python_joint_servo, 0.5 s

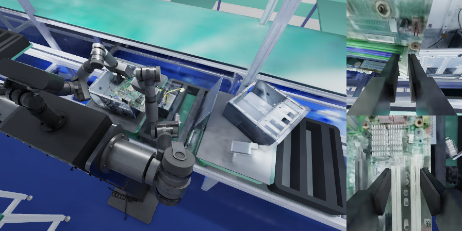R joints 145 -114 -103 -94 -5 133 29, 428 -61 344, 30 12 -95, -10 -98 -16, 29. L joints -136 -100 145 -107 -21 125 114, 507 130 366, 36 -6 -93, 6 100 -4, 9. Camera -98 -430 1130, 49 19 -85, 37 -93 0
right.servo_j([2.524, -1.983, -1.798, -1.636, -0.091, 2.318, 0.506])
right.gripper.move(0.029)
left.servo_j([-2.376, -1.744, 2.538, -1.871, -0.359, 2.183, 1.996])
left.gripper.move(0.009)

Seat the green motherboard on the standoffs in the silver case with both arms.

right.servo_j([2.781, -1.999, -2.039, -1.265, 0.329, 2.146, 0.918])
right.gripper.move(0.000)
left.servo_j([-2.458, -1.551, 2.538, -1.953, -0.503, 2.303, 2.026])
left.gripper.move(0.000)
